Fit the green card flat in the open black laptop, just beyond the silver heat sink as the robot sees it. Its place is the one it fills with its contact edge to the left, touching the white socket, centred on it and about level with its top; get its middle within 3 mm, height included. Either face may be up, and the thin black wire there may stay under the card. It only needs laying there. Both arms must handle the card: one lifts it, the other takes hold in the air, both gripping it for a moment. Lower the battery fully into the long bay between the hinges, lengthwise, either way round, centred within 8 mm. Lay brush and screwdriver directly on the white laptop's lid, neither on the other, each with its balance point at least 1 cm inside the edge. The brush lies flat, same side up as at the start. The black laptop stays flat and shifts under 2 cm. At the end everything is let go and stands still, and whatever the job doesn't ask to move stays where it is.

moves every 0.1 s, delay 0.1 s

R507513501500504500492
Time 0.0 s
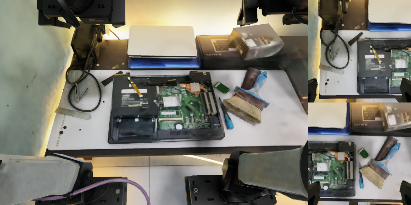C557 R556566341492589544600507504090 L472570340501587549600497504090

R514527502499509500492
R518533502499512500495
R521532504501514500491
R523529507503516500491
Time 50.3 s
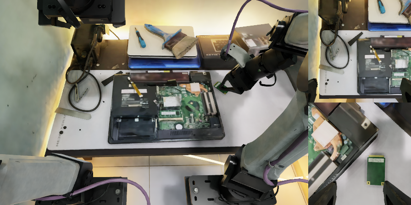C557 R558626347459589520569516571052 L472570340501587549600497504090

R517498507502503491500
R512497505502502493500
R508496504501501495500
R504495503501500497500
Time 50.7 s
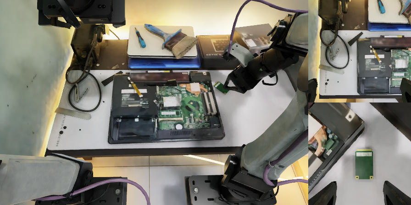C557 R562627349466592522572510569052 L472570340501587549600497504090

R501495502
R499497500
R498499499
R497500498
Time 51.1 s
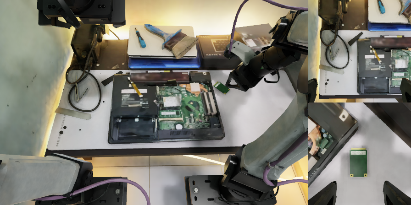C557 R563626350469592523572507569052 L472570340501587549600496504090

R498500498
R498501499
R498500499
R498500499
R498500499
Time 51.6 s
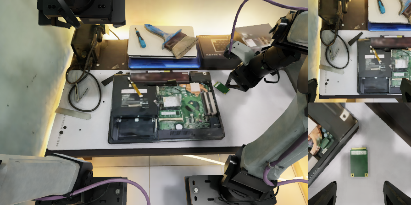C557 R563626349469592523572508569052 L472570340501587549600496504090

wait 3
R496510504
R494518506
R493525507
R493527504
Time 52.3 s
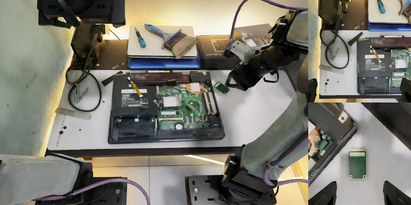C557 R563626351469592524572506569052 L472570340501587549600496504090

R493527501
R495524502
R495522501
R495522500
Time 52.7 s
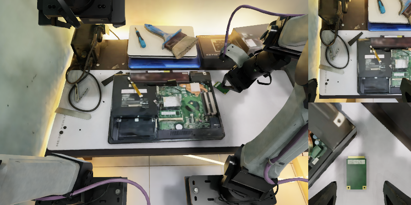C557 R561631352469592524572506570052 L472570340501587549600496504090

R495521499
R496518498
R496518497
R495519496
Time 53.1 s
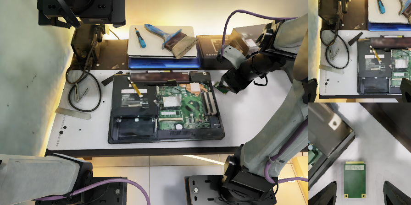C557 R561633354469592525572506569052 L472570340501587549600496504090

R495519495497501501500
R496517494497501501500
R497514495497501501500
R498513494497501501500
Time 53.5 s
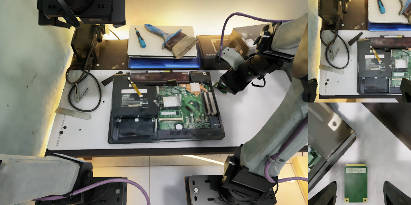C557 R560635354468592525572506569052 L472570340501587549600496504090

R497513494497501501500
R497513494497501501500
R498511495497501501500
R499507497
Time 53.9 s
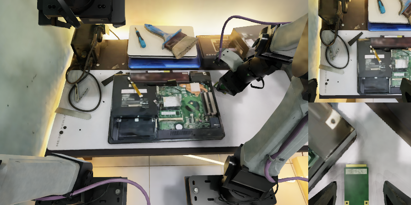C557 R560637353468592524572507569052 L472570340501587549600496504090

R500503499
hold
hold
hold
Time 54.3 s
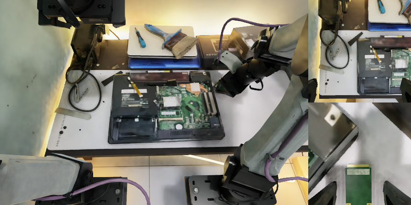C557 R560638353468592523572508569052 L472570340501587549600496504090

R500502499500500499495
R500504499500500499495
R500504499500500499492
R501503501500500499492
R502501501500500499494
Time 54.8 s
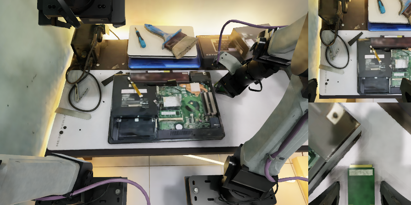C557 R559639353468592523572508569043 L472570340501587549600496504090

hold
hold
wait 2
R501501500499500500495
R501501500499500500495
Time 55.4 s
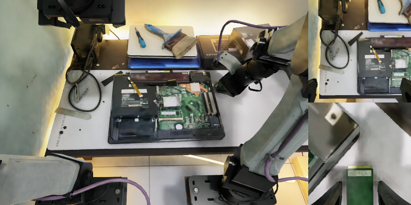C557 R559639353468592524572507569039 L472570340501587549600496504090

R501501499499500500492
R501501499499500500492
R501501499499500500492
R501501499499500500492
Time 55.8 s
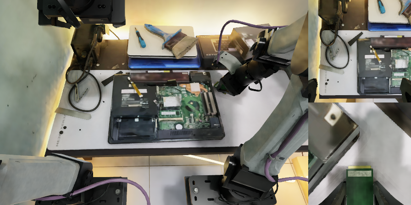C557 R559639353468592524572507569030 L472570340501587549600496504090

R501501499499500500495
R501501499499500500495
R501491499499500500506
R500481499
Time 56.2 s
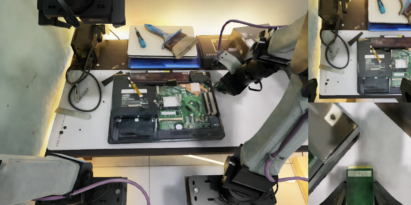C557 R559639353468592523572508569029 L472570340501587549600496504090

R500466499499501501500
R499452502500503502500
R500450505502503502500
R496455504499508507500
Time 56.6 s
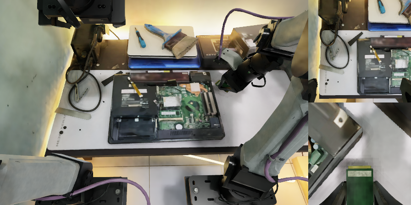C557 R559633353467592520573511568029 L472570340501587549600496504090

R492464500495513513500
R487468498492517517500
R484468498491519520500
R481469500491520521500
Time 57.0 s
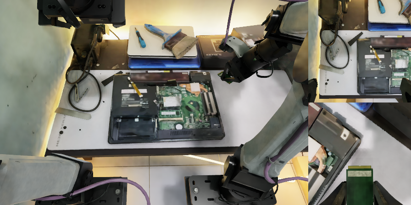C557 R558624353462591518578521559029 L472570340501587549600497504090

R479471500491521521500
R478474500490521522500
R477475501489521522500
R476475503488520521500
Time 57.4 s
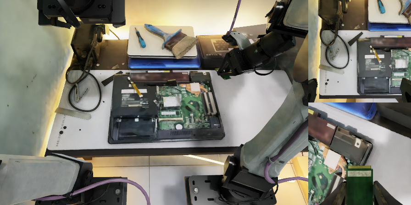C557 R554619353451586516583540539029 L472570340501587549600496504090

R476476504487519520500
R476477503486519520500
R474478502485518520500
R474478502485518520500 L505508502501501492500
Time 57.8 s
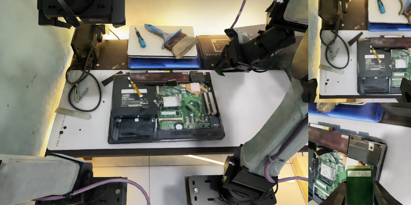C557 R550615354441579514580557516029 L472570340501587549600497504090

R474478503485518520500 L510516503502502485500
R474478503485518520500 L515522504503503479495
R474479503484518520500 L518519506506504475495
R475479504483517519500 L522514510508505473494
